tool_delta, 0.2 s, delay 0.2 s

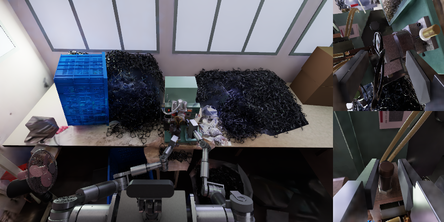R 213 1090 913, -30 19 93, 0 98 -20, 18. L 102 1151 757, 35 43 83, -32 89 -33, 36. Camera 1362, 1 72 69, 100 -2 0

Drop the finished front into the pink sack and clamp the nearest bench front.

R498505492498500500532 L498497489500500501501
